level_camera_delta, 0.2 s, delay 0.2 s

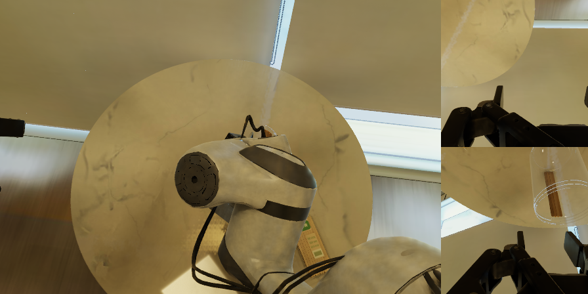R 96 723 348, 37 79 48, -79 -1 62, 49. L -376 569 329, 6 89 46, -99 0 12, 88. Camera 969, 0 89 45, 100 0 0

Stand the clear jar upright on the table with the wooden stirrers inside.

R499502502500500500501
